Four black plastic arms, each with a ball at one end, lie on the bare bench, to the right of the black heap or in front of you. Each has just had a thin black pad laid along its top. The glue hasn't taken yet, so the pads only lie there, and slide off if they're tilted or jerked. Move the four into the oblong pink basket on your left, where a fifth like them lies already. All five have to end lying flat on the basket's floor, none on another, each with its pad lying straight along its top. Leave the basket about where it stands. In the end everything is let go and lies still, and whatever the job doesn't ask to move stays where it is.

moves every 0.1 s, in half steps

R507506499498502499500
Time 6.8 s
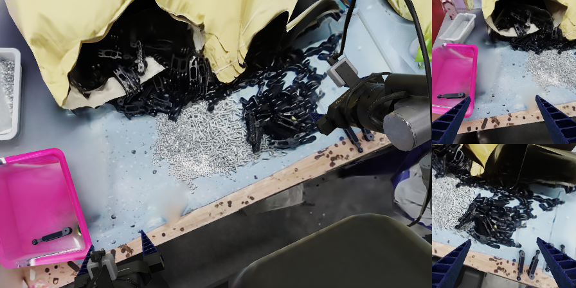C579 R561724321465584541576499566104e606680236 L448721245476557578596501529103e487658131

R513512494497502497500
R545542484488510491485
R571568472482516486485
R597590461476520484466
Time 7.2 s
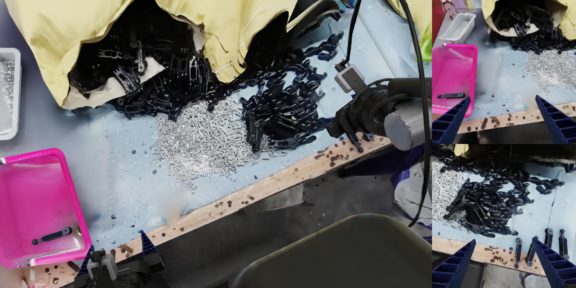C579 R572734317474590536580500559083e607680234 L448721245476557578596501529103e487658131

R610600458473522483473
R597604463476520484466
R573602473481516488478
R538588481487508495489
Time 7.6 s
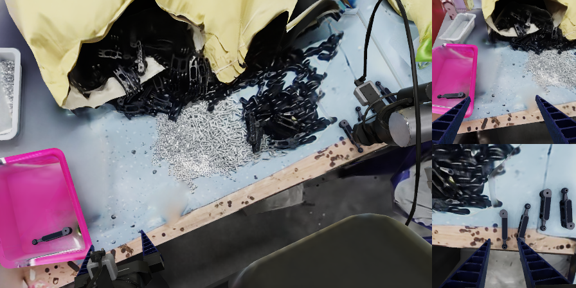C579 R590754311487596524587500549043e608679233 L448721245476557578596501529103e487658131

R513574490494502498500
R500544496
R498520495
R497506501
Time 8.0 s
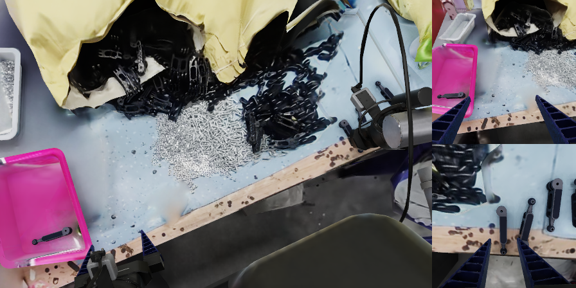C579 R591762310488597523588500548042e606680234 L448721245476557578596501529103e487658131

hold
hold
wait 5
R499504502
R499510502
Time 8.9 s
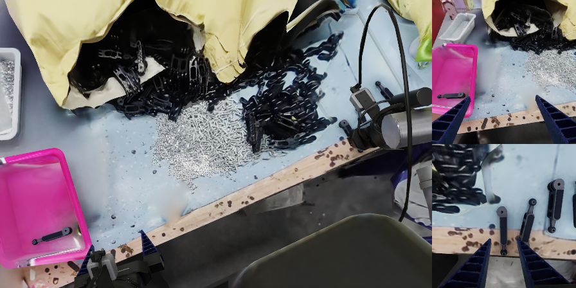C579 R590763310488597523588500548042e606680234 L448721245476557578596501529103e487658131

R499526502500502500490
R499538502500502500490
R499538497497502501488
R501532498497500501492
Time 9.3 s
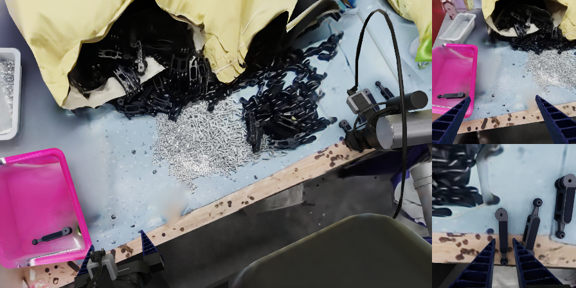C579 R590770310488597523588500547027e604681235 L448721245476557578596501529103e487658131

R500520500500500500488
R498508499500502500491
R498502499500500500488e510496502
R500502500500500500492e512494503
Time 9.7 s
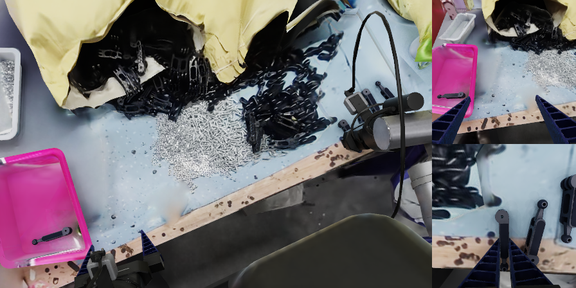C579 R590772311488597523588500548014e604681236 L448721245476557578596501529103e487658131

R505502498500500500486
R504502495500502500486
R503494497500500500487
R501486496
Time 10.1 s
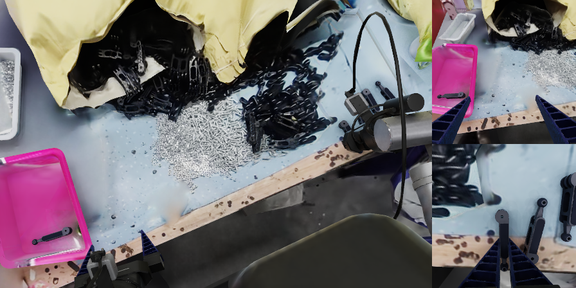C579 R590771310488597523588500548014e605681235 L448721245476557578596501529103e487658131

R483458493500492500490
R467434487500484500490
R431438474502468501490
R403454461502456501490
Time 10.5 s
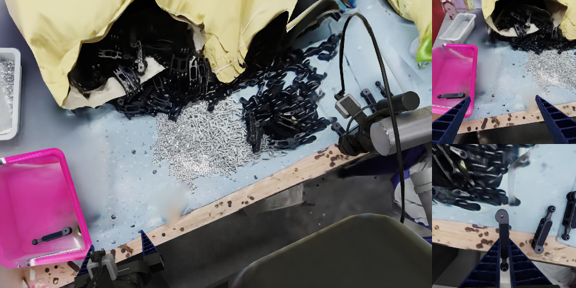C579 R580760305484597520579500562014e606680233 L448721245476557578596501529103e487658131

R386476450502450501490
R381492448502446501490
R379498443499444502490
R376496448499446502490
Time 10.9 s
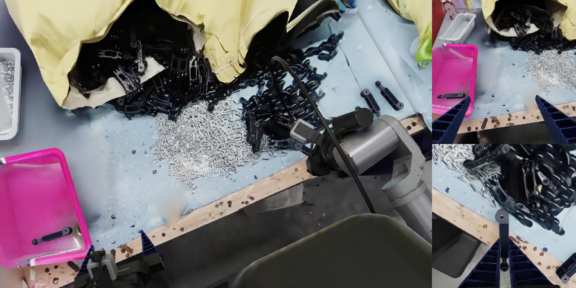C579 R556759294478597513549500587014e603681233 L448721245476557578596501529103e487658131

R376498448499446502490
R375498446499444502490
R378498445500446500490
R380498445500446500490
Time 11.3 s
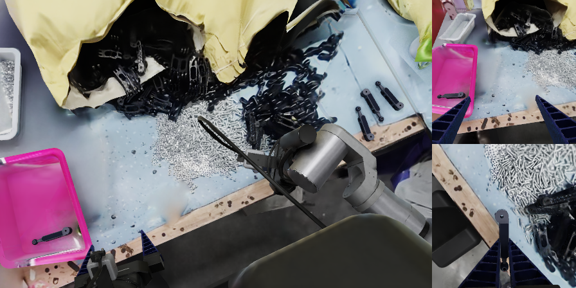C579 R531758283475597503511500599014e594684240 L448721245476557578596501529103e487658131

R380500445499446502490e447506556
R382502446500446500490e441502562
R389508449502446501490
R393512451500450500490
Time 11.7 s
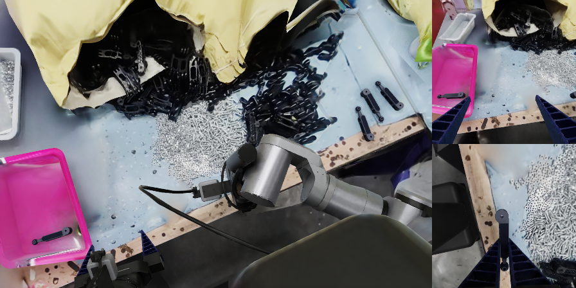C579 R510759274475597494476500597014e582685249 L448721245476557578596501529103e487658131

R422516463500464500490
R446516474500476500490e458488539
R477514487498488499490e484488539
R493504501
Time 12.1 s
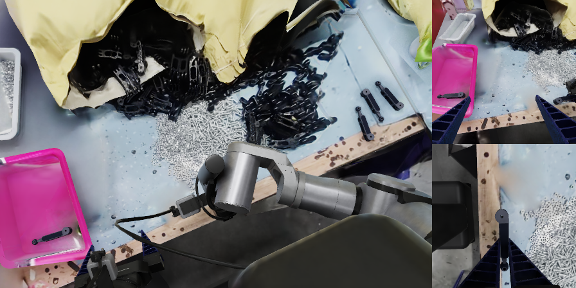C579 R497762268476596489458500591014e572684256 L448721245476557578596501529103e487658131

R504504501
hold
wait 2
R500506500
R500512500
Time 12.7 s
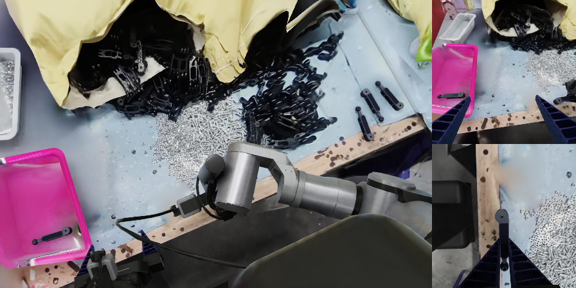C579 R497763268476597489458500591014e572683257 L448721245476557578596501529103e487658131

R500526500
R498538499e496494516
R501538498e496492520
R505534504
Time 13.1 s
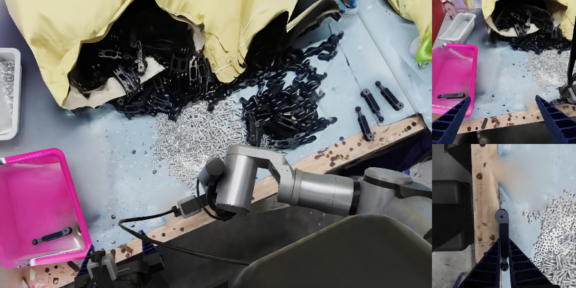C579 R497769268476596489458500591014e572683258 L448721245476557578596501529103e487658131

R502522501501500498504
R499508497
R494502498502498501514e500494517
Re503492520
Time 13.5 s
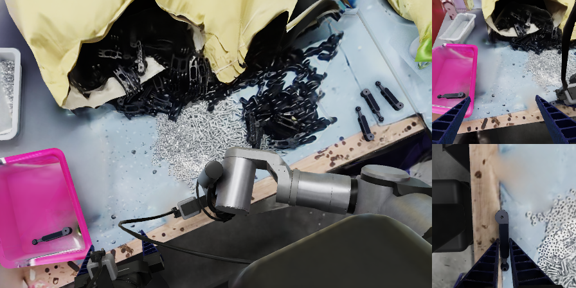C579 R497772267477597489458500591022e571682260 L448721245476557578596501529103e487658131

R503498503500498500506
R502492501
R510466508502506501500
R518442514502510501500
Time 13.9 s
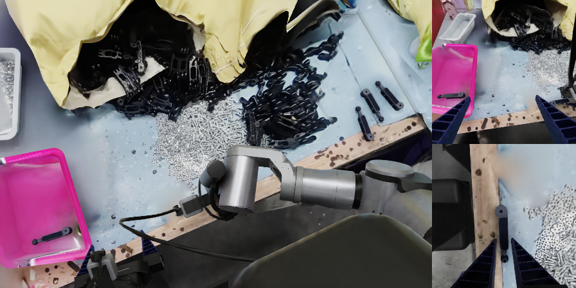C579 R499768268477597490460500592025e575681262 L448721245476557578596501529103e487658131

R549440528499524502500e567490516
R575444539499538502500e588488507
R600468551502546501500
R606484553501552503500
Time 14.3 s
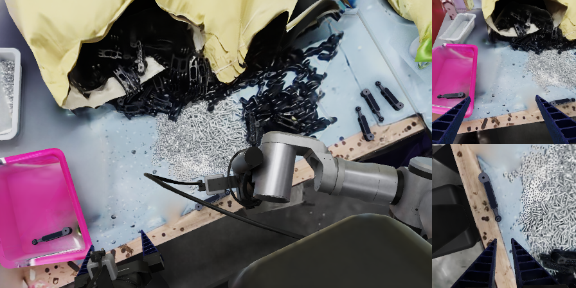C579 R516759277474597497489500599025e592679261 L448721245476557578596501529103e487658131

R617496558500554500500
R613498558500554500500
R613498556500554500506
R615498557500554500506
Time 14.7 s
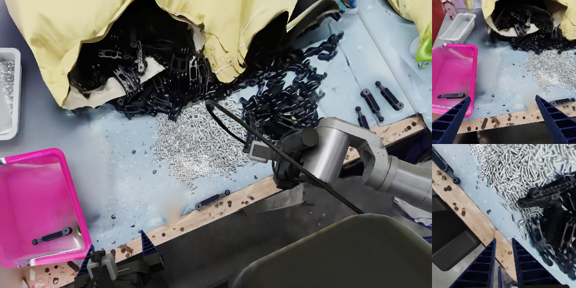C579 R540759289475597507529500596028e609675255 L448721245476557578596501529103e487658131

R615498557500554500507
R616498559500556500500e547480458
R619500558500556500505e537484461
R619502558500556500500
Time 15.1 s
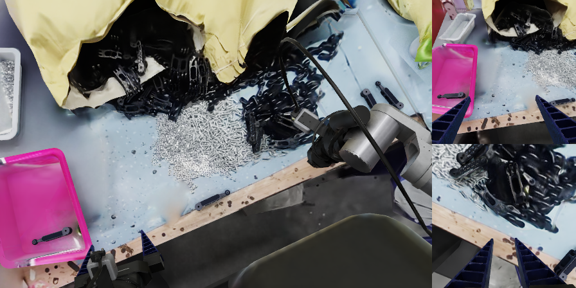C579 R564758301480597516565501576036e618670248 L448721245476557578596501529103e487658131

R621500559501556498505
R621500559501556498500
R618508556501552498500
R614514554501550498500
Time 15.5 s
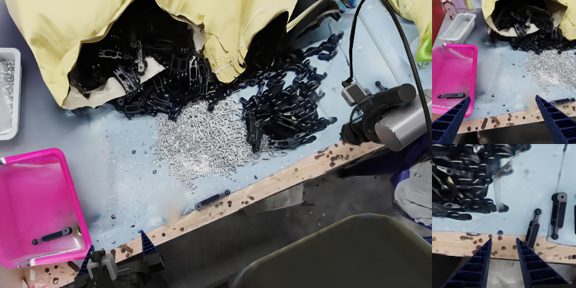C579 R588760313488597523589500546040e622668246 L448721245476557578596501529103e487658131

R587516541500540500500
R561518531500528500500
R530512516500514500500
R509504506
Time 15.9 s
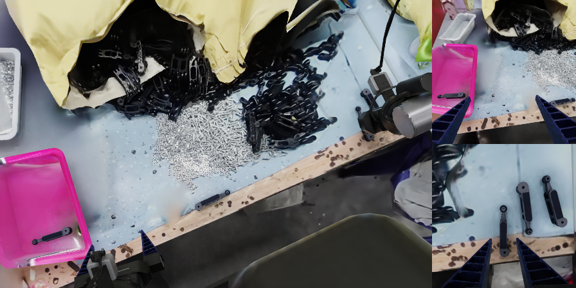C579 R599762318493597524595499530040e622668248 L448721245476557578596501529103e487658131

hold
hold
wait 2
R499506502502502501500
R499512502502504501500
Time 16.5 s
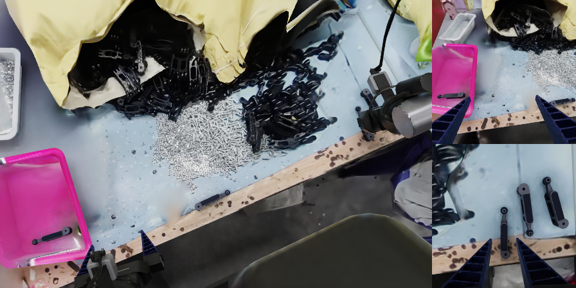C579 R598763319492597525596500530040e621668247 L448721245476557578596501529103e487658131

R502526501500504500492
R499536502500504500492
R499538497498500499489
R501534498498498499492
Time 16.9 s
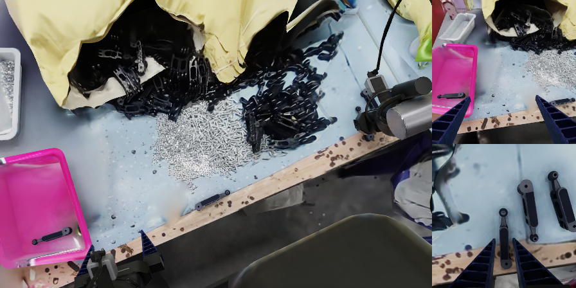C579 R599770319493597525596500527027e618670248 L448721245476557578596501529103e487658131

R500520500500500500488
R499510497500500500491
R501504498501498498488
R501502498501498498492
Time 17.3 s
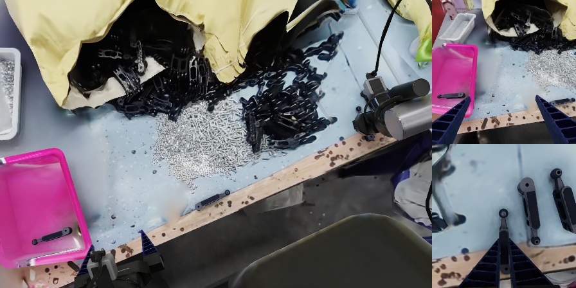C579 R599772319493596525596500527014e617671249 L448721245476557578596501529103e487658131

R498502499500500500487
R498504499500500500486
R499494497500498500487
R497486497
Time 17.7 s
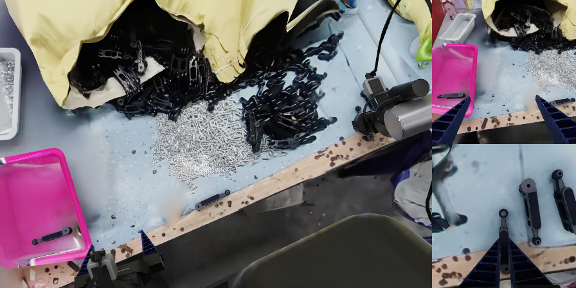C579 R598771319493596525596500528014e618671248 L448721245476557578596501529103e487658131

R483458489498488499490
R469434481500476500490
R436440466502454501490
R413456448500436500490
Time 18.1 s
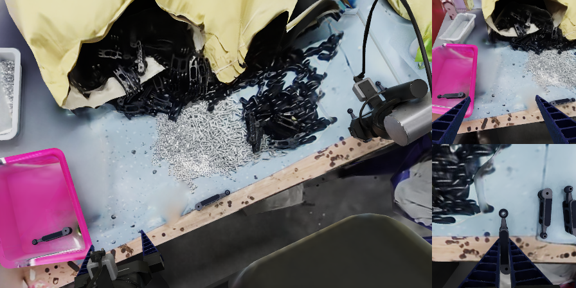C579 R588760314487596523586500550014e622667247 L448721245476557578596501529103e487658131

R393478434500424500490
R391494433500420500490
R388500429498420499490
R388498436500422500490e475516525
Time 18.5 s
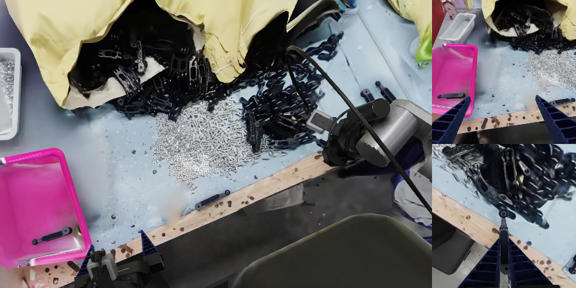C579 R566759300477597511544500590014e621667250 L448721245476557578596501529103e487658131

R388498436502422501490e465522527
R385498432500422500490
R387498433500420500490
R386500435500420500490
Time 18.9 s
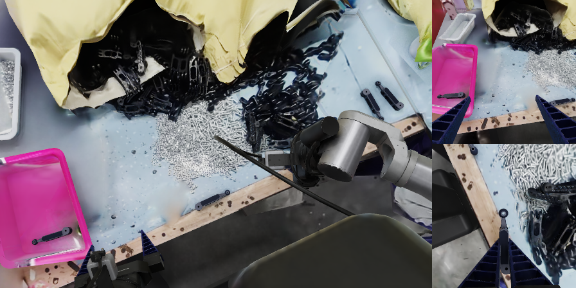C579 R542758286474597497487500599014e612672257 L448721245476557578596501529103e487658131

R396508437500426500490
R403514442500430500490
R433516458500450500490
R455516473500468500490
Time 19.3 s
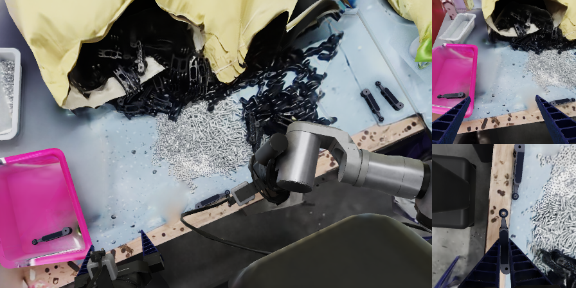C579 R524761275478596486447500585014e598676264 L448721245476557578596501529103e487658131

R483512489501484498490
R493504495
R502502501
Re502494512
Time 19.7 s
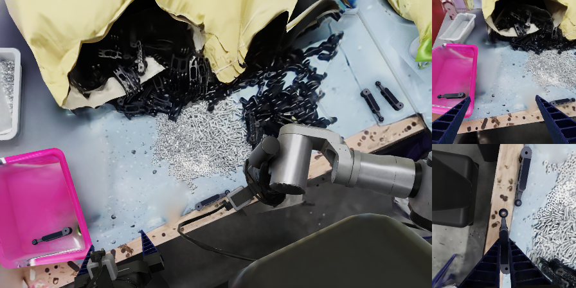C579 R522762274478597485443500582014e596676265 L448721245476557578596501529103e487658131

Re502494512
R504500501
hold
hold
hold
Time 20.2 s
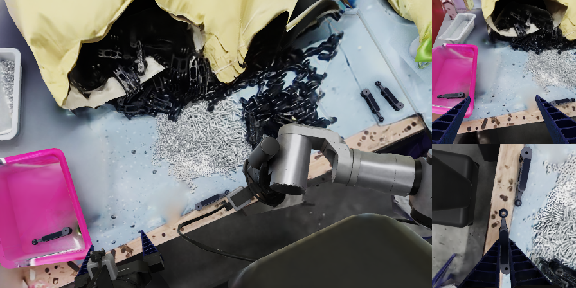C579 R523762274479597485443500582014e596676266 L448721245476557578596501529103e487658131

R502506501500506500490
R500510500500512500490
R503528497500522500490
R502540494499530502490
